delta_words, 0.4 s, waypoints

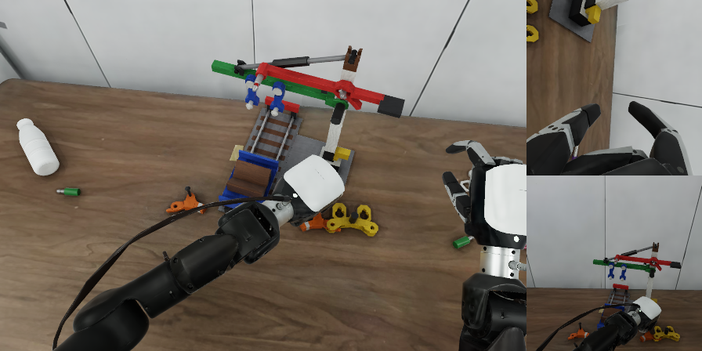R 294 573 323, -16 61 78, 2 -79 62, 29, tips -9 130 178, -6 180 173, -12 129 110, -34 125 105, -51 127 109. L 98 733 314, 9 100 -1, 90 -7 42, 4, tips 49 145 166, 45 169 160, 41 132 105, 62 128 97, 78 128 96. Camera 759, -1 88 47, 100 1 0

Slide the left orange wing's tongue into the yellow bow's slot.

R right 0 tipaway 0 open 3t500500500i500500500 L right 2 up 1 away 1 tipaway 0 close 4t500500500
